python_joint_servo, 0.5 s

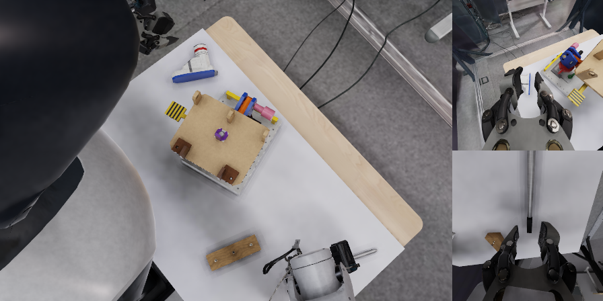R joints -42 -27 -1 -98 26 48 21, 255 -311 40, 0 1 -100, -37 -93 -1, 41. L joints 8 -11 42 -118 15 21 25, 374 269 250, 80 -37 -47, -42 -91 0, 22. Camera 142 -192 1115, 17 20 -96, 76 -65 0
right.servo_j([-0.727, -0.476, -0.009, -1.707, 0.460, 0.835, 0.362])
right.gripper.move(0.041)
left.servo_j([0.142, -0.196, 0.731, -2.055, 0.262, 0.367, 0.444])
left.gripper.move(0.022)

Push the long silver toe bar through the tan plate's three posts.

right.servo_j([-0.765, -0.546, -0.014, -1.599, 0.466, 0.794, 0.328])
right.gripper.move(0.000)
left.gripper.move(0.023)
